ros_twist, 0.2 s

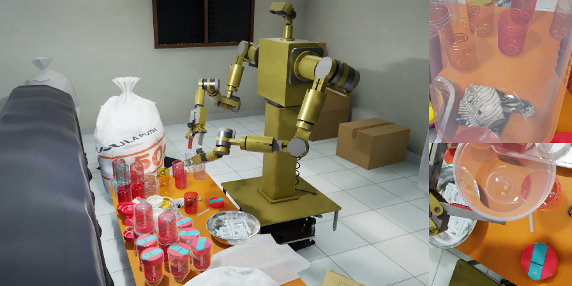R 477 -17 334, 30 57 -77, 35 -81 -47, 81. L 495 19 264, 10 -87 -48, -99 -11 0, 69. Camera 989 1675 997, -32 -88 -34, -94 34 0

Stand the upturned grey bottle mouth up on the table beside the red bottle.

right_twist: {linear: {x: 0.014, y: 0.009, z: -0.020}, angular: {x: 0.00, y: 0.00, z: 0.00}}
right_gripper: {position: 0.083}
left_twist: {linear: {x: 0.000, y: 0.000, z: 0.000}, angular: {x: 0.00, y: 0.00, z: 0.00}}
left_gripper: {position: 0.063}
